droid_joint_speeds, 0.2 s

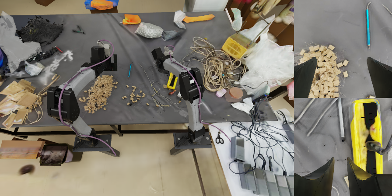R joints 24 126 101 -38 33 39, 485 -176 77, 56 -34 -76, -42 -90 10, 21. L joints -13 97 74 -14 -4 -3, 465 212 178, 79 -11 -60, -13 -99 0, 86. Camera -157 -26 897, 46 -1 -89, -3 -100 -1

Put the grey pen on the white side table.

[-0.03, 0.05, -0.01, 0.09, -0.01, -0.03, 0.76, 0.00, 0.00, 0.00, 0.00, 0.00, 0.00, 0.00]
